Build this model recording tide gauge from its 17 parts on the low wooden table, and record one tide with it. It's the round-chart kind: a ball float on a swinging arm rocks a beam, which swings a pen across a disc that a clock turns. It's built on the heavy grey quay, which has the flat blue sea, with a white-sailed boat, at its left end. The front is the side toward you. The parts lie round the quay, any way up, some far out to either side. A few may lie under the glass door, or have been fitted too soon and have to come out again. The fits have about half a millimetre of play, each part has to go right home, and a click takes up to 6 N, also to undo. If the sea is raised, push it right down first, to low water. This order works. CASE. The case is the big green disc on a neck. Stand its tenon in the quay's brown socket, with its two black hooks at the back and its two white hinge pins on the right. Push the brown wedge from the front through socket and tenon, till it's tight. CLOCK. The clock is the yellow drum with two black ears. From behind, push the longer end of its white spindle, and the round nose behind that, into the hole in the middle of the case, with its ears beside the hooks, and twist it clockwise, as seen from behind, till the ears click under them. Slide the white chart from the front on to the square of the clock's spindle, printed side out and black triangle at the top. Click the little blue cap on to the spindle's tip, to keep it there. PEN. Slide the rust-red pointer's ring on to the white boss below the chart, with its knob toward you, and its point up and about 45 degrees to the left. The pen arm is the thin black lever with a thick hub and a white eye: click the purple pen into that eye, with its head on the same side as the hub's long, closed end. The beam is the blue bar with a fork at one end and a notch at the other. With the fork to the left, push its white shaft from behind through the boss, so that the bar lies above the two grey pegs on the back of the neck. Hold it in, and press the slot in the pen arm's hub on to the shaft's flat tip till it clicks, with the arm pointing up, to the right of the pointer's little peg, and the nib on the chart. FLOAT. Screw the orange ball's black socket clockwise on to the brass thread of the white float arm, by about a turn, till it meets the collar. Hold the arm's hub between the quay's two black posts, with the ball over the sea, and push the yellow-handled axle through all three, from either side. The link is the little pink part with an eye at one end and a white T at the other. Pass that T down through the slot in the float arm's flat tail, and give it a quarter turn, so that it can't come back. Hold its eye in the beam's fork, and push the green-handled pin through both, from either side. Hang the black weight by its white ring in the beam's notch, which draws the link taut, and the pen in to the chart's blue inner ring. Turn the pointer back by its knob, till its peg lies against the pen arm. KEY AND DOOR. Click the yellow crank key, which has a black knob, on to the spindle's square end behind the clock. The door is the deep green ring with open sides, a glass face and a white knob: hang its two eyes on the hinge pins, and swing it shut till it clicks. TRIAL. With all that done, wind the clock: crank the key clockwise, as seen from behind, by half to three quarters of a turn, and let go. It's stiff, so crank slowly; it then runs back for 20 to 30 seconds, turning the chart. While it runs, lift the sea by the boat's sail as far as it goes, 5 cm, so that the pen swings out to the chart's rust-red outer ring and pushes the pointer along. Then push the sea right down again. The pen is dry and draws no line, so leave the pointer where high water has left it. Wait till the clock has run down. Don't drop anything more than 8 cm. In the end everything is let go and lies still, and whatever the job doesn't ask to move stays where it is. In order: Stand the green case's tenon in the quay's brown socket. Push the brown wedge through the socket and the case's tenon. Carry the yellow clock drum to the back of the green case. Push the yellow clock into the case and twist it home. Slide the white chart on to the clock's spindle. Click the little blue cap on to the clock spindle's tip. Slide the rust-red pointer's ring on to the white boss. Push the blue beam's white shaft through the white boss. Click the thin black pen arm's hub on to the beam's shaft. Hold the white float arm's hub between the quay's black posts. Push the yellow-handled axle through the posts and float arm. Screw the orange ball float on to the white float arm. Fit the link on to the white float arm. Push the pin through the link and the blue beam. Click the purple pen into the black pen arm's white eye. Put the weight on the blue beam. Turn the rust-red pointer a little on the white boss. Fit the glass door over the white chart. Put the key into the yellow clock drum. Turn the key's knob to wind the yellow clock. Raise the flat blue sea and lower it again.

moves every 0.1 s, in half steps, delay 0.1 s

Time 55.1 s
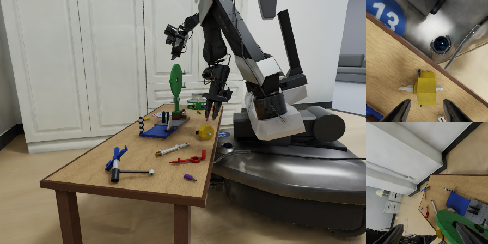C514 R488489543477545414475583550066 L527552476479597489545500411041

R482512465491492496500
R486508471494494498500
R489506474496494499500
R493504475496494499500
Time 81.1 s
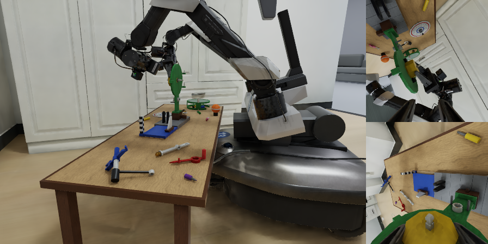C514 R486521539504573432524565572057 L470502504524515596414458528030

R504502501
R502502501
hold
R499502502498500499490
R496500505495502502490
R496500505497502503514
R497500503497500501509
R495500502497500501507
R479498498494502509500
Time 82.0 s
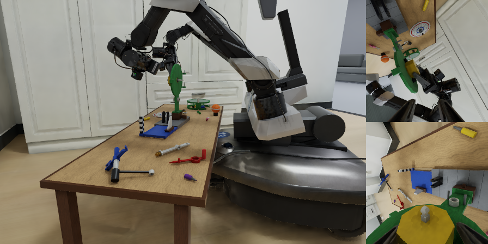C514 R488521540507574433526564572066 L470502504524515596414458528030

R479498498494502509500
R477498497494502509500
R481498499497502507500
R487498499498500506500
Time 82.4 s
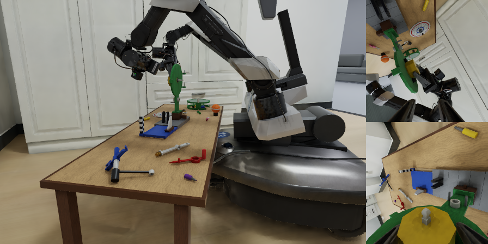C514 R487521540506573432525565572065 L470502504524515596414458528030

R492476520
R495458539
R499464558503500508500
R501474563506498513500
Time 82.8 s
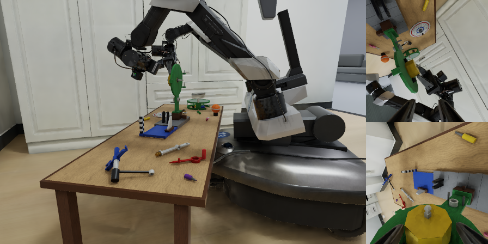C514 R487517544505573432522566572065 L470502504524515596414458528030

R507500568509496521492
R509518568514494529492
R513532565515492532490
R510532562515490532494
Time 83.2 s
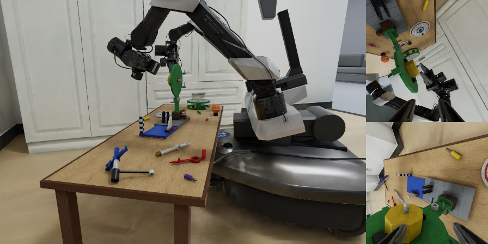C514 R487520555497577436507564577057 L470502504524515596414458528030

R509538559515490532491
R507542557515490532494
R507546557515490532492
R506548556515490532494
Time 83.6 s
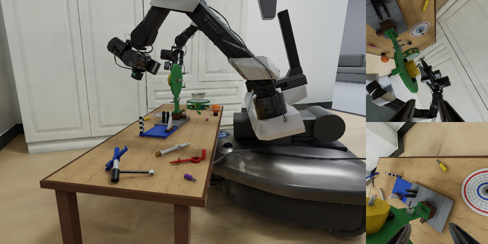C514 R488529565484581443485555582046 L470502504524515596414458528030

R504550553515492532491
R503552553516492530494
R504558549516490530500
R504562549514490529500
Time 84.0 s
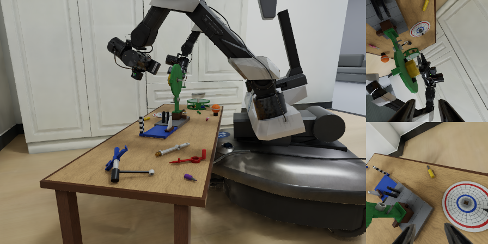C514 R488539574469581450466540585037 L470502504524515596414458528030

R505566547513490527500
R504568545513490527500
R501566541513490527500
R504562534511492522500
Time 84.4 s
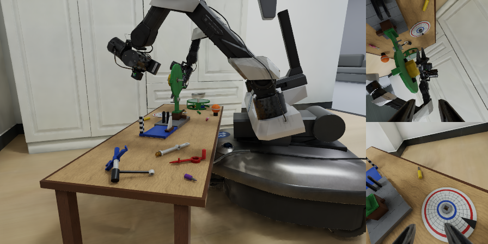C514 R486549582454577455451521585037 L470502504524515596414458528030

R504554527507494514500
R503546519506496511500
R499538514505498509500
R501532509504496506500
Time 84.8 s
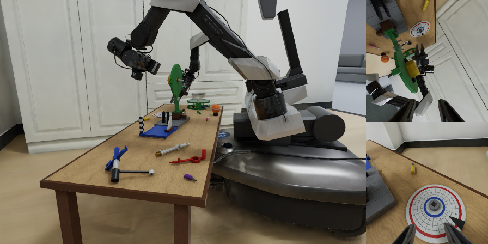C514 R485557587447573457445509583037 L470502504524515596414458528030

R500526506502496505500
R500522506502498505500
R500520504502498505500
R500520504502498505500
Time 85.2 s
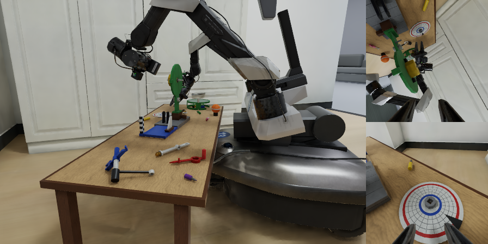C514 R484561588444571458443504582037 L470502504524515596414458528030

R500520504502498505500
R501516503
R504510501
hold
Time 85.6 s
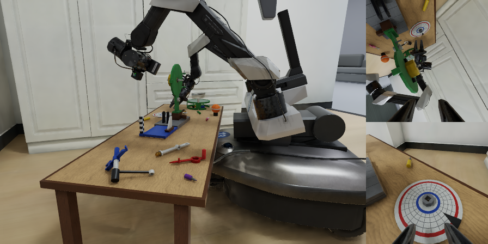C514 R484564589443570458442502582037 L470502504524515596414458528030

hold
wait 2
R480508486502496501500
R465514473502492501500
R460516465502492501500
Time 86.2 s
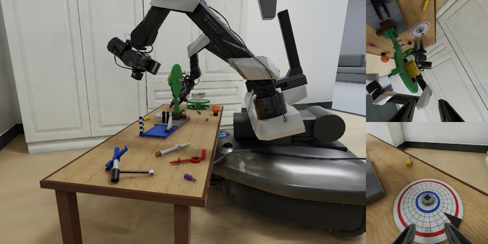C514 R483565589443570458441501581037 L470502504524515596414458528030

R473512470500494500500
R480512475
R481514482500496500500
R483514483
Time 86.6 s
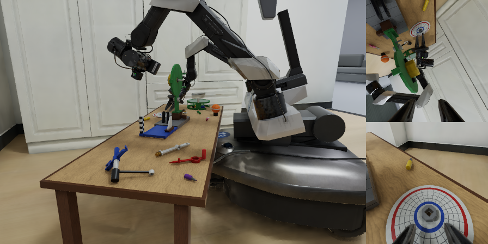C514 R477567584444570456439500579037 L470502504524515596414458528030

R487514484
R488510487
R490510487
R489512489
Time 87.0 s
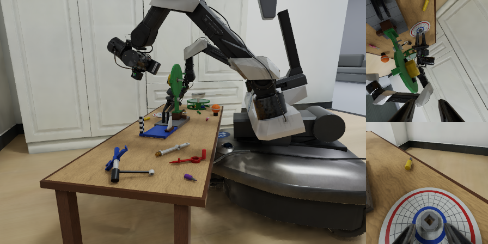C514 R475569582444570456438500578037 L470502504524515596414458528030

R492514488
R495510491
R496506494501500498463
R497500497501500498463
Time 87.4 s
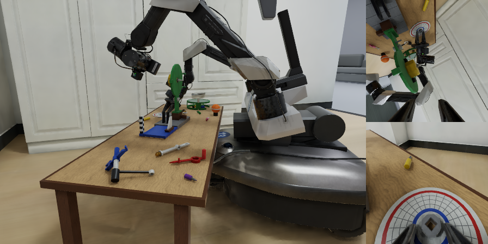C514 R474571581445570456438500578030 L470502504524515596414458528030

R497498497500500500478
R499500497500500500479
R499500497500500500479
R499500497500500500479
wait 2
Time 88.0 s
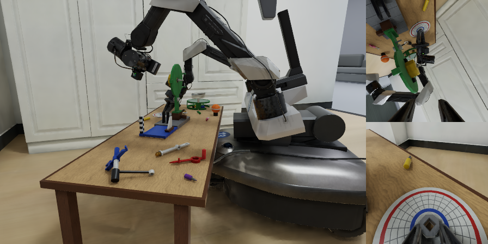C514 R473571581445571456438500578022 L470502504524515596414458528030

hold
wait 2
R506480500502498501490 L526498515493498495500
R514460501504496501490 L552496532488494491500
R516446502505496504490 L568486540490496492500
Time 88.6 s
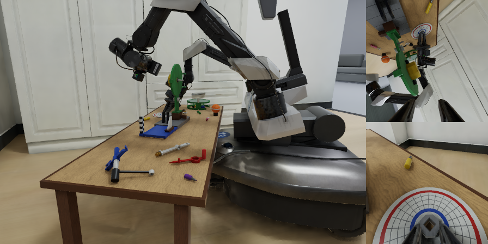C514 R474570581445571456437500578022 L472504505522518596411463528030

R528436500509494510490 L570476541491498496500
R543436500514490514490 L570480541490498494500
R548438498514490512490 L568480540492498493500
R549436496514490512490 L567482537492498493500
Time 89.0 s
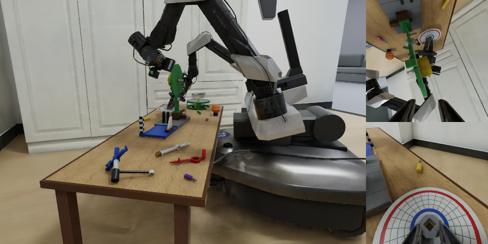C514 R482561580445572458433492574022 L484503512520525595408472527030

R552436495516488515490 L565484537492498493500
R556436494516488515490 L565482537492498493500
R536454497509492510490 L546484525
R536452495511492511490 L523486511
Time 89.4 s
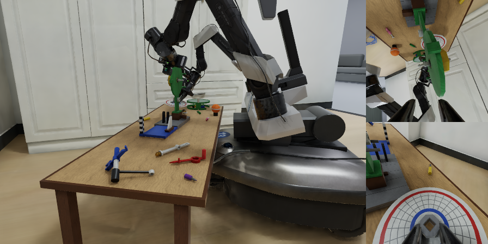C514 R492553579443572461429481568022 L495502519519530593406479526030

R545448496514488512490 L505494504
R561442492516486513490
R536454497511492511490
R536452495513492512490
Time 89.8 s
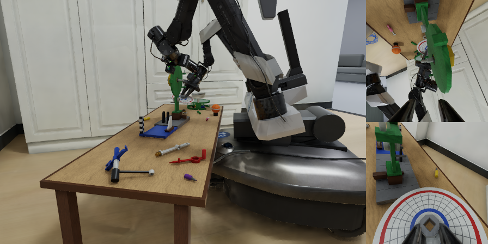C514 R501545578442572463426471560022 L497501520520530593406479527030

R546450493516488515490
R561442488517486516490
R535456493511492511490
R534454490512490513490
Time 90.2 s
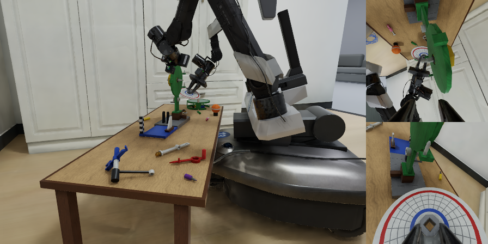C514 R510538577440572466424461552022 L497501520520530593406479527030

R543450489517486516490
R553448485518484514490
R549442481520482519490
R550438477523480522490
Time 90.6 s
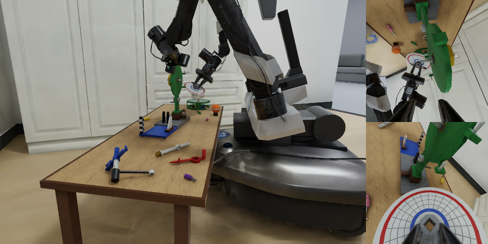C514 R518531576438572469423450540022 L497501520520530593406479527030

R539450479515484517490
R533450472516482519490
R533450470524478520490
R534450458525472523490
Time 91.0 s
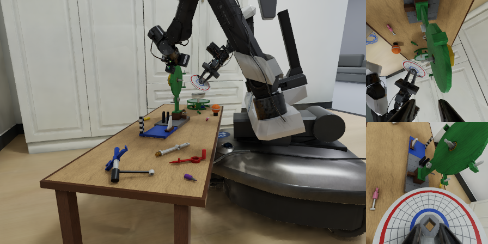C514 R526524573434571475425438523022 L497500520520530593406479527030

R526450450525470525490
R517458442523470524490
R510468433522466522490
R498478428522466520490
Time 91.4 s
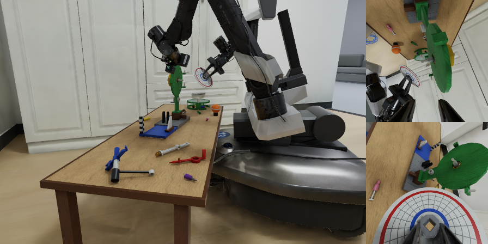C514 R529517568428566480433426499022 L497500520520530593406479527030

R493488431525468519490
R483498429526468517490
R477506428526470515490
R467516431530472512490
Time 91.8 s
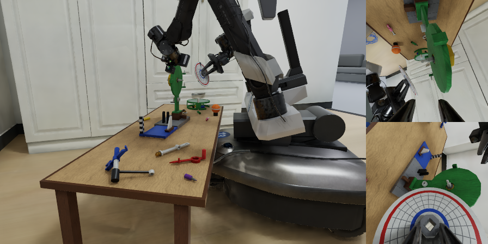C514 R526513557422558478447419474022 L497500520520530593406479527030

R461522431532474513490
R455526435529478514490
R455532439528478511490
R468530457521484506490
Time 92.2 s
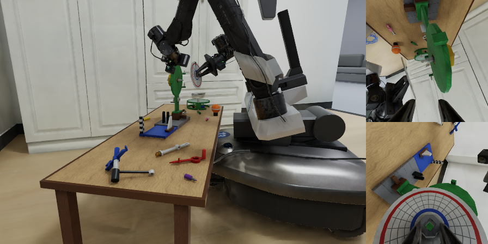C514 R517514545419553476462421451022 L497500520520530593406479527030

R470526467516490504490
R469520470515490506490
R468514472512490507490
R474516479511492504490
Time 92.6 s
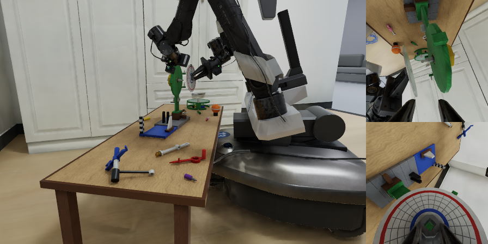C514 R511517538418552475471426440022 L497500520520530593406479527030

R482512486507496503490
R481508493505498504490
R483506495
R482504497504498501490
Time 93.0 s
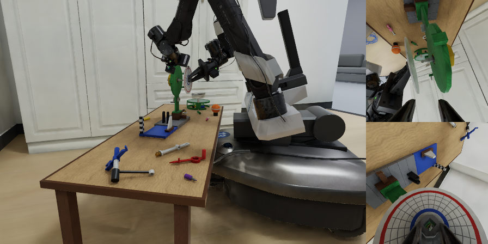C514 R508519535418551475475428435022 L497500520520530593406479527030

R484504498506498502490
R484502498505498504490
R484504498
R487502499
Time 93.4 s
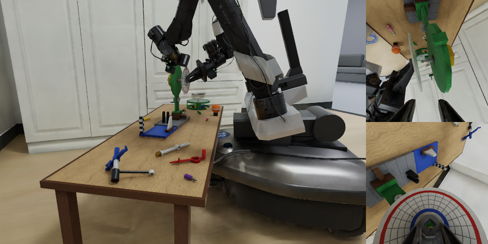C514 R505520534417550475477429433022 L497500520520530593406479527030

R493500501
hold
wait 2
R494496504
R491492507
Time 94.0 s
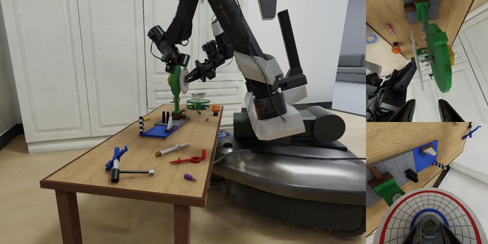C514 R504520534417550475478429433022 L497500520520530593406479527030

R487492510500498500490
R483492510
R486492509
R488496508
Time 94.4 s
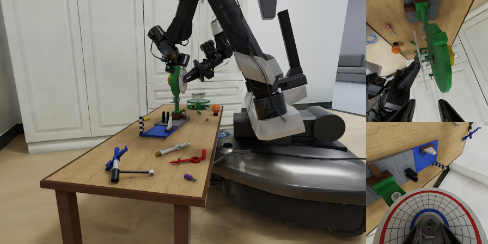C514 R502519535418551473478430432022 L497500520520530593406479527030

R486496507
R489496506
R493496506
R497496503
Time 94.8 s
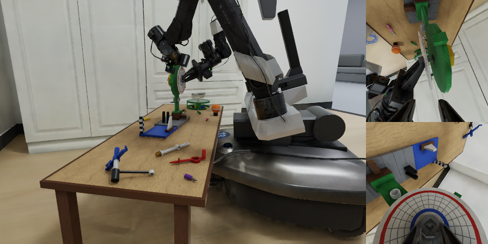C514 R500519536418551474478430432022 L497500520520530593406479527030

R499498502
hold
R495498502
R490498504498500499490
R490498504
R491500505497502501490
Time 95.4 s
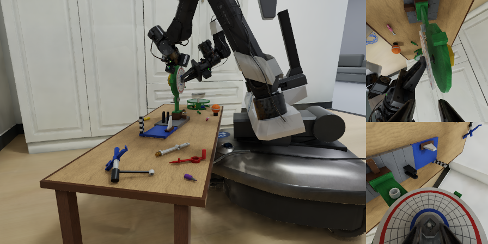C514 R499519536418551473478429433022 L497500520520530593406479527030

R495500502496502500490
R495502502
R496500500
R496498500
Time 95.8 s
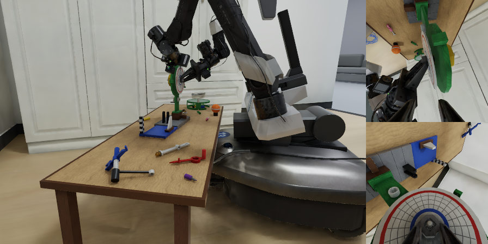C514 R499519536418550473478428434022 L497500520520530593406479527030

R496496500
R497496501502500501490
R499496502504500500490
R497496501504500500490
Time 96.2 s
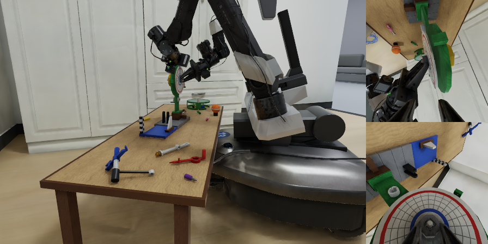C514 R498519536418551473478429433022 L497500520520530593406479527030

R497496501
R497496503504502501490
R497498503
R495500502
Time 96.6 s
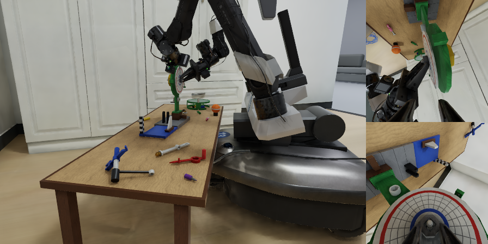C514 R498519537418552474478431431022 L497500520520530593406479527030

R496500500496500500490
R496500499495500502490
R497500501
R497498501
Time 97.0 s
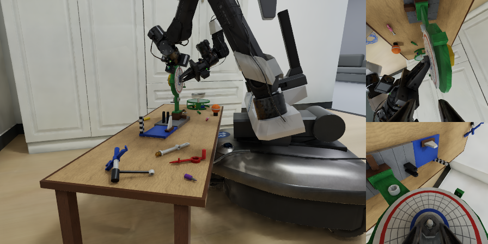C514 R498519537418551474478430432022 L497500520520530593406479527030

hold
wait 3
R495500502
R490502503
R488502504
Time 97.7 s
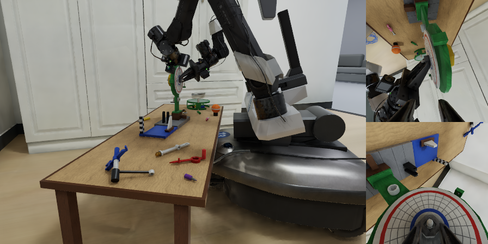C514 R497519537418551473478429432022 L497500520520530593406479527030

R488502504
R492502503
R495500502
R495500502
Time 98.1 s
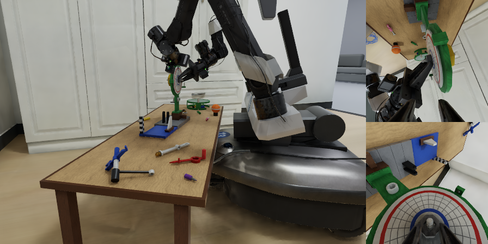C514 R496520537418550473478429433022 L497500520520530593406479527030

R495500502
R495500502
R495500502
R496500500
R496498500
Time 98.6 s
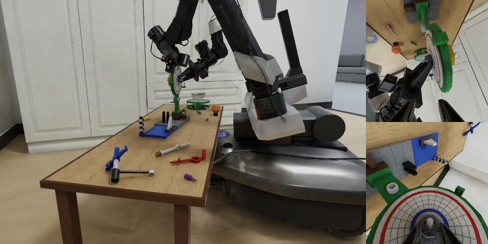C514 R496519537418551473478429433022 L497500520520530593406479527030

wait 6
R501498498
R504498495500498500490
R504498495500498500514
R503498497500498500509
R503498497500498500507
R505502498
